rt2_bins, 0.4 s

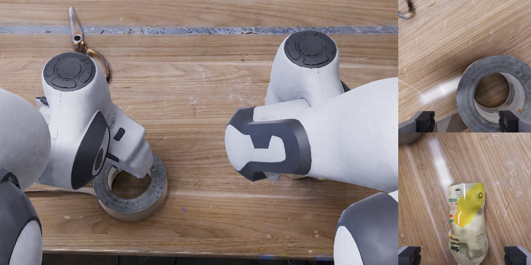R 473 -147 123, -1 0 -100, 93 -36 -1, 78. L 444 169 107, 0 0 -100, -47 -88 1, 62. Camera 18 -6 1127, 42 1 -91, 1 -100 0

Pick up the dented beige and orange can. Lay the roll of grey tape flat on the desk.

0 129 129 123 128 129 131 0 129 127 124 129 128 127 51
